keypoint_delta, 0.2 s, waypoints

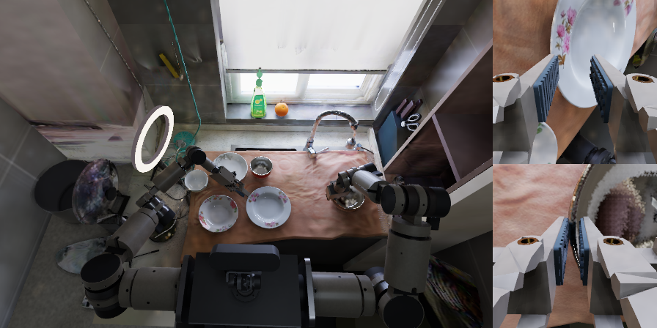R 372 1169 497, 16 97 20, 97 -19 14, 8. L -30 1164 517, 66 69 -29, 64 -72 -26, 25. Camera 1238, -2 87 50, 100 2 0

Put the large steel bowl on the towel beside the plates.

R498494498508498501492502499 L500500499504497502498503503
